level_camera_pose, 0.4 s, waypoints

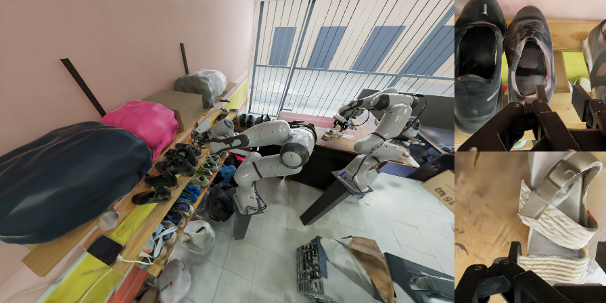R 1275 848 1264, 3 100 0, -24 1 97, 83. L -207 626 771, -63 69 36, 42 -8 90, 36. Camera 968, 0 69 73, 100 0 0
R819712566503600500476501597083 L448656443437569536542492590036

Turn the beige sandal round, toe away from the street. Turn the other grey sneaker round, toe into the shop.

R821727569500600499475500597089 L434670451451579536543486589036
